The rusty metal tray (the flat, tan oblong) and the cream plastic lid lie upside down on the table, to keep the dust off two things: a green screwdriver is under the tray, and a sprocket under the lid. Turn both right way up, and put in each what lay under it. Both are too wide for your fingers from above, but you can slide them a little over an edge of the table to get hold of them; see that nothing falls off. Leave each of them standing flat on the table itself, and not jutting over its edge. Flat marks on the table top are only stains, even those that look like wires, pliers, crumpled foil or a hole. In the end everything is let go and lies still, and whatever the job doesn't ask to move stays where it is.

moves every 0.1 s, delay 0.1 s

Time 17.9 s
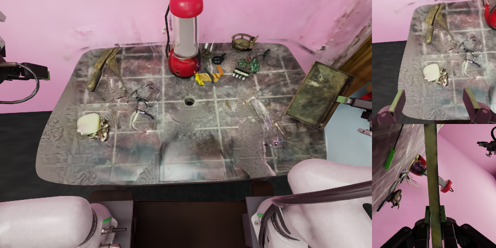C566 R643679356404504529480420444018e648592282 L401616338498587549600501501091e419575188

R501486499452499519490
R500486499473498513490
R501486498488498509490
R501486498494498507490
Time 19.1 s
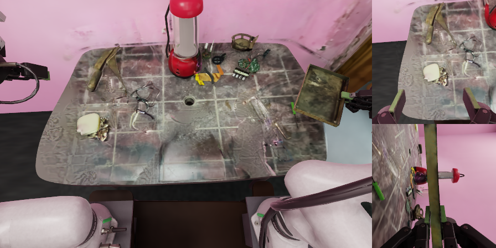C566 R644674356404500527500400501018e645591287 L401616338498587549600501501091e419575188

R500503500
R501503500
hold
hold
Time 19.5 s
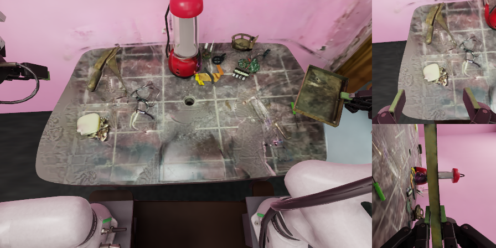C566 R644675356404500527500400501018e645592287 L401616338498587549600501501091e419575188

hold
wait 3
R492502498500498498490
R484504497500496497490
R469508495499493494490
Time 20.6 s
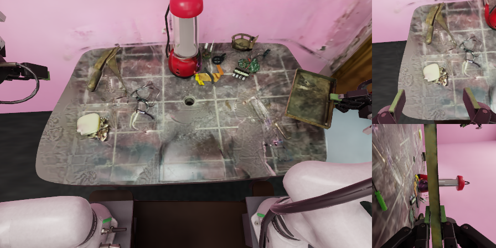C566 R634679356402504518497400502018e642590291 L401616338498587549600501501091e419575188

R445510484498487486490
R457507484499490488490
R457507484500490488490
R456509483500489488490
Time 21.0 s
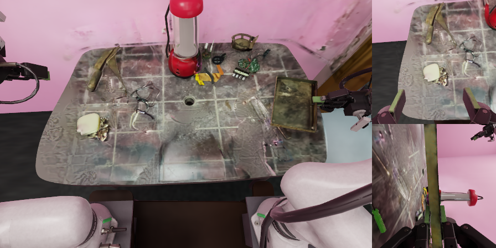C566 R622682355401512507489401504018e636585295 L401616338498587549600501501091e419575188

R451511482499488487490
R459509483500490488490
R457509483500489488490
R457509482500488487490
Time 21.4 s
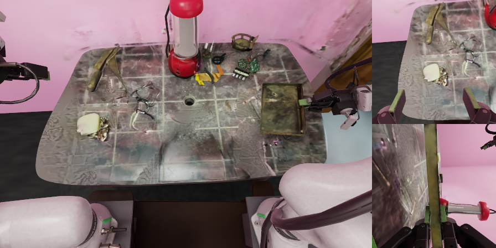C566 R609685354402520496480402504018e629580297 L401616338498587549600501501091e419575188

R453510481500487487490
R462508483500489488490
R460509483500489488490
R460511482499489488490
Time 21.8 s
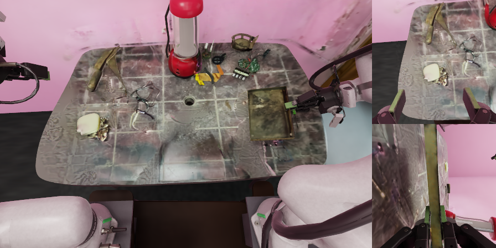C566 R596688352405527486472404503018e623576299 L401616338498587549600501501091e419575188

R462511482499489488490
R467515483499490489490e474484502
R473517485499491489490e478488503
R485517486499494491490
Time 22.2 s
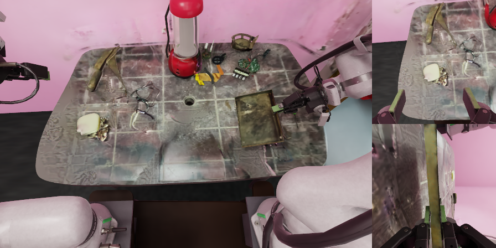C566 R585692350409533477466406500018e617573301 L401616338498587549600501501091e419575188

R494515487499496493490
R501510488500498495490
R504507490500499495490
R504507491500499496514
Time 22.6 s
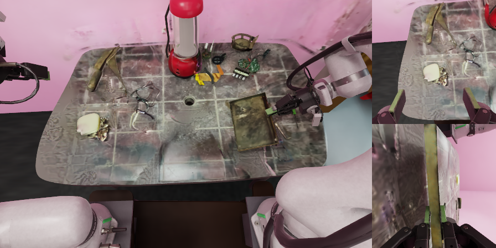C566 R582695349410536474463407500018e615573303 L401616338498587549600501501091e419575188

R502508491500499496514
R501509491500498496533
R500511491500498496525
R500513492500498496536
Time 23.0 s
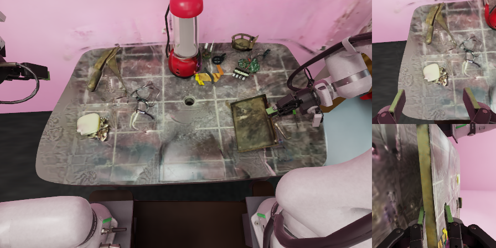C566 R582695349410536474462407500039e615573303 L401616338498587549600501501091e419575188

R500515492500498496526
R500516492501498496538
R500516493501498496528
R500514493501498496518
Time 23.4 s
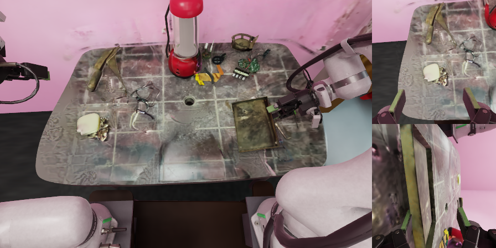C566 R582697348410536474462407501077e615574303 L401616338498587549600501501091e419575188

R501512494501498496509
R505508495502498496500
R510506495502498496500
R518504497503498492500
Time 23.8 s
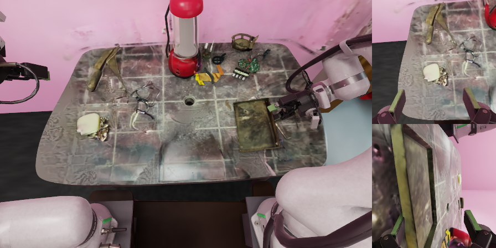C566 R582698348410536474462407502091e616575304 L401616338498587549600501501091e419575188

R525502499504498487500
R530501503506499481500
R531499505508499475500
R530497505508499471500
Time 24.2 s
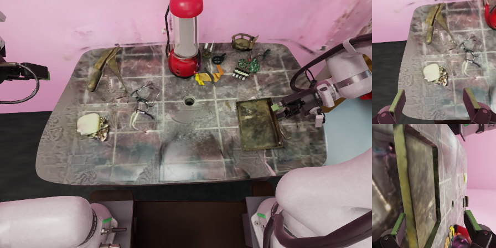C566 R586699350412542476457410500091e615574303 L401616338498587549600501501091e419575188

R527496503508499469500
R525496500508500468500
R525497499508500468500
R527498498507500469495
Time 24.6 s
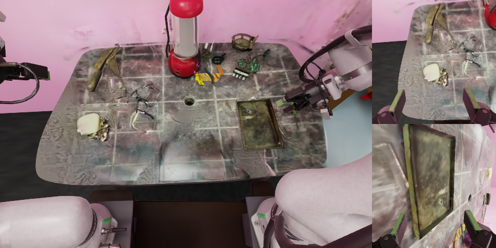C566 R596698356427566482434425493091e608565297 L401616338498587549600501501091e419575188

R528499498507501469495
R529499499507501469485
R529499500507501469489
R528498500507501469479
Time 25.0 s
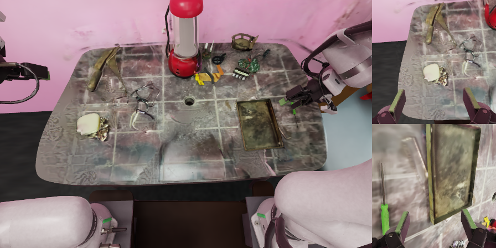C566 R603698359447584488416446490079e601559291 L401616338498587549600501501091e419575188

R528498501507500469489
R520497498505500477490
R519497498505500479489
R519497499505500481489
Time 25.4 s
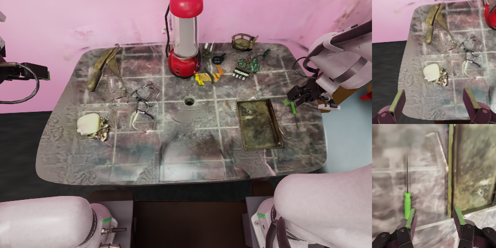C566 R610698361469595492406468490062e595555286 L401616338498587549600501501091e419575188

R520498500505500481491
R514497499504499485500
R511497499504499487491
R511496500505499487491
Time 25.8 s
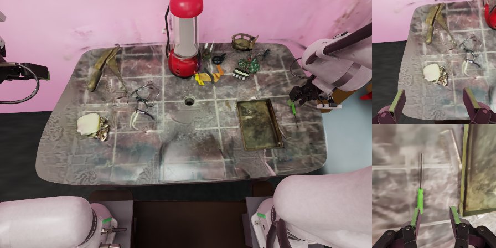C566 R614699362481598494402481491052e594554285 L401616338498587549600501501091e419575188

R512496500505499486493
R511496500505499487500
R508496500505498488500
R507495500505498489500
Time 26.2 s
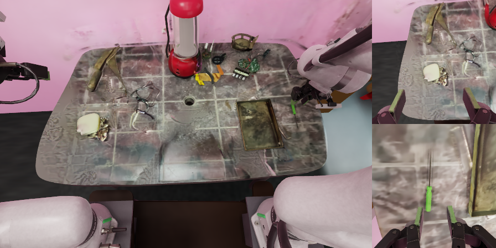C566 R617699363492600496401492491042e593554285 L401616338498587549600501501091e419575188

R504495499504498492500
R502495499504498494500
R501495498503498496500
R501495498503498496500
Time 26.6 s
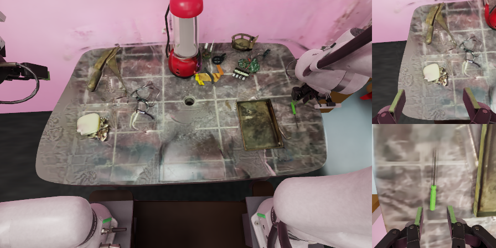C566 R619699364497600497400496492042e592554284 L401616338498587549600501501091e419575188

R500496498503498496500
R500496498503497496500
R499496498503498497500
R499496498502499498500
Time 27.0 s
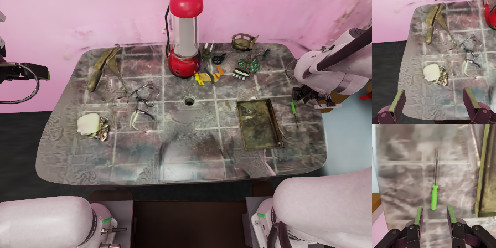C566 R619698364499600498400499491042e592554284 L401616338498587549600501501091e419575188

R500497498
R500499499
hold
R500502501
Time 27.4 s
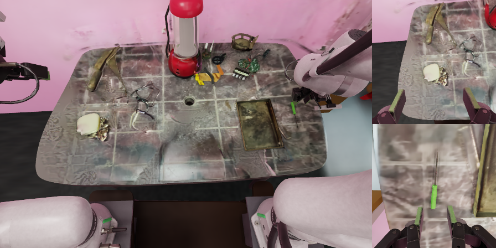C566 R619697363501600500401501490042e591553282 L401616338498587549600501501091e419575188

R501502502
R501502502
R501502502
R500502502
R500502502
R500502502
R500506502
R501510502
R501520502500500501495
R501526502500500501495
R501528502
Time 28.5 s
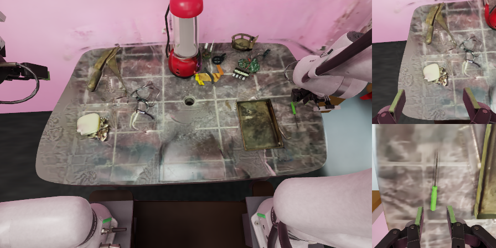C566 R619699363501600500401501490039e592553283 L401616338498587549600501501091e419575188

R501527502
R502523503e500510522
R502518503e497509519
R501514505
